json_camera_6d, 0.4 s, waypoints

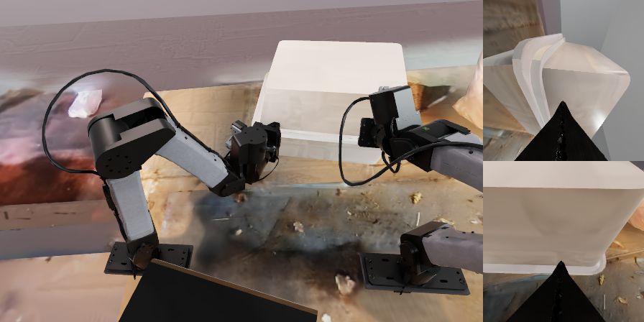R 334 -79 718, 22 -23 95, 97 10 -20, 0. L 91 -96 778, 40 -65 65, -3 -72 -69, 0. Camera 704, -9 -64 -76
{"right": {"position": [0.334, -0.079, 0.718], "rotation": [0.047, -0.967, -0.249, 0.975, 0.099, -0.201], "gripper": 0.000}, "left": {"position": [0.091, -0.096, 0.778], "rotation": [-0.918, -0.254, 0.306, -0.032, -0.720, -0.693], "gripper": 0.000}}

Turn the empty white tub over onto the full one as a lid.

{"right": {"position": [0.334, -0.079, 0.718], "rotation": [0.047, -0.967, -0.249, 0.975, 0.098, -0.199], "gripper": 0.000}, "left": {"position": [0.091, -0.097, 0.776], "rotation": [-0.918, -0.245, 0.310, -0.045, -0.716, -0.697], "gripper": 0.000}}
